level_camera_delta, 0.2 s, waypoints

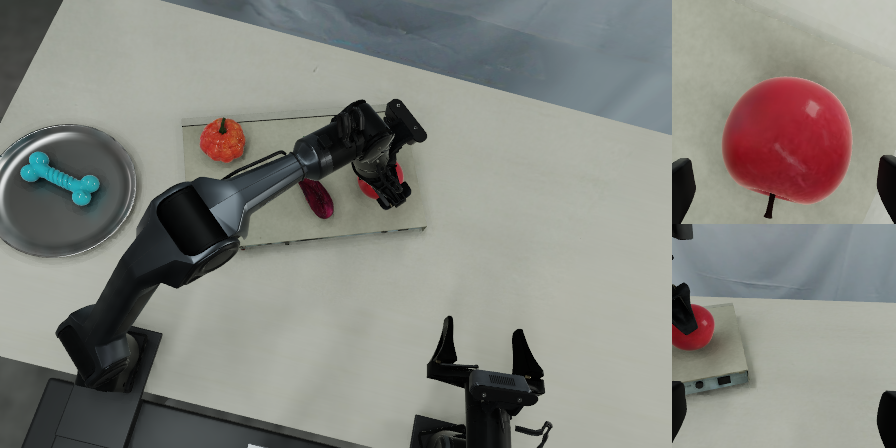R 297 757 101, 13 24 96, 99 5 -15, 100. L 159 834 380, 25 96 16, 54 0 -84, 99. Camera 953, 10 94 32, 99 -11 0

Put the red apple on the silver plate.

R500500500 L511530506500500500501
